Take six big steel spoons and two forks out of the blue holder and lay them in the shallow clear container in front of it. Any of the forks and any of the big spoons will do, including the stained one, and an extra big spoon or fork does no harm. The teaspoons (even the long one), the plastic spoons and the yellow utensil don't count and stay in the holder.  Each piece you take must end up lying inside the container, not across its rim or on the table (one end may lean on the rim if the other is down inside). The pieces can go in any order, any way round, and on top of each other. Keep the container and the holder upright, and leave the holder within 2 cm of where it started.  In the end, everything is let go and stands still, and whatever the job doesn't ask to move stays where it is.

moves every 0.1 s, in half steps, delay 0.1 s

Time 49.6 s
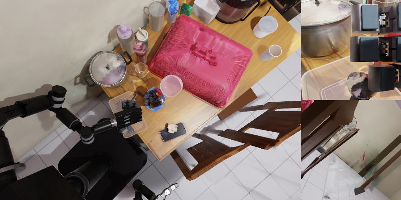C583 R545778155565535567429498570114e481776096 L461792275455568558568485571000e364761280

L513514482497506496500e494508486
L514516480495506496500
L515514483495506496500
L512508490497504496500
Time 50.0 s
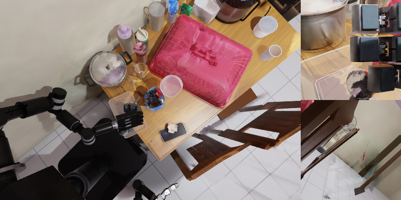C583 R545778155565535567429498570114e481776096 L464795270459571558571485569000e362762278

L509512491495504496500
L511516486494506495500
L512518484495508496500
L511518486495506496500
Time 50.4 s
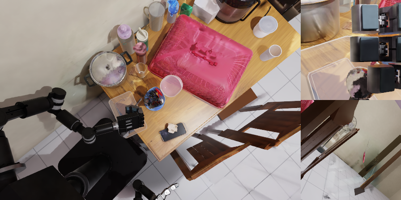C583 R545778155565535567429498570114e481776096 L467798267464574556573485566000e361763278

L509518486493506496500
L509520486494508495500
L508520488495506496500
L506518487495506496500
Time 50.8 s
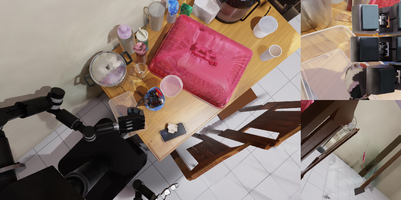C583 R545778155565535567429498570114e481776096 L469802264470578554576485563000e359764279

L504510493
L502510496498502499500
L505512494496504498500
L504514491495506496500
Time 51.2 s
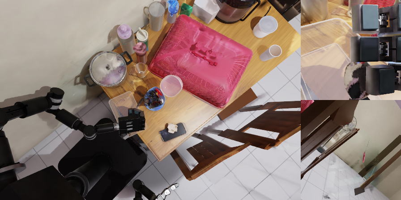C583 R545778155565535567429498570114e481776096 L470805262473580553577485561000e357764278

L504512493495504496500
L502512496
L502510496499504497500
L503508495
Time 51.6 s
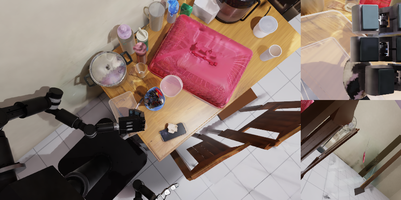C583 R545778155565535567429498570114e481776096 L470808261476582552579485560000e355765278

L502506496498502499500
L501508498496502498500
L501506498
L500500500
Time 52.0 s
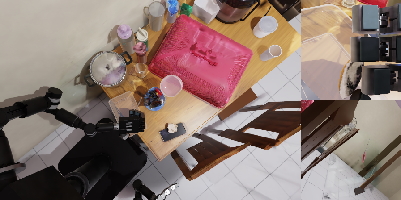C583 R545778155565535567429498570114e481776096 L471809260478584551580485558000e354766278

L500500500
hold
hold
hold
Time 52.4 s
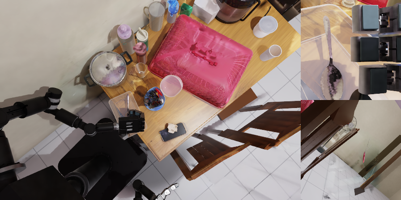C583 R545778155565535567429498570114e481776096 L471810260478583551580485558000e354766278

hold
hold
hold
hold
